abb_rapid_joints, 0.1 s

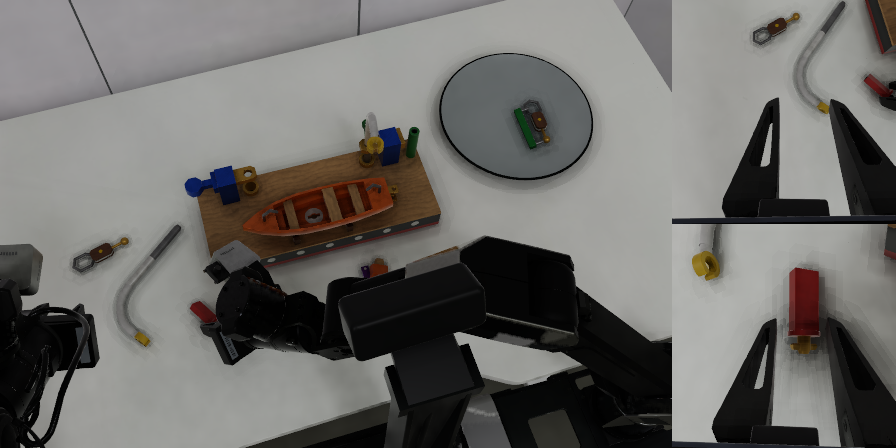R joints 69 131 -86 -2 -12 41, 232 158 20, 46 58 -67, 47 -80 -36, 32. L joints -6 63 -57 38 -6 6, 225 302 185, 69 -17 -71, -24 -97 0, 34. Camera -105 101 902, 43 -13 -89, -28 -96 0
T_ROB_R: MoveAbsJ [68.8,131.4,-85.8,-2.2,-12.5,40.8], vmax, fine, tool0;
T_ROB_R: g_MoveTo 31.6;
T_ROB_L: MoveAbsJ [-6.1,63.4,-56.8,38.3,-6.0,6.2], vmax, fine, tool0;
T_ROB_L: g_MoveTo 33.5;

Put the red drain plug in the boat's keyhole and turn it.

T_ROB_R: MoveAbsJ [68.5,133.0,-87.5,-2.3,-12.6,40.6], vmax, fine, tool0;
T_ROB_R: g_MoveTo 30.3;
T_ROB_L: g_MoveTo 34.0;
